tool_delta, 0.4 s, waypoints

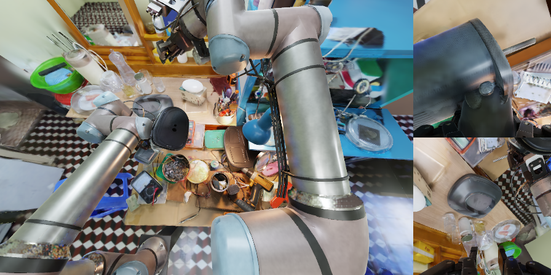R -149 274 438, -67 68 29, -62 -29 -73, 30. L -280 622 237, 36 90 -26, 54 2 84, 62. Camera 790, -1 91 41, 100 2 0

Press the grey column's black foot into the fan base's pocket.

R500500500500500500501 L513510369488554524460
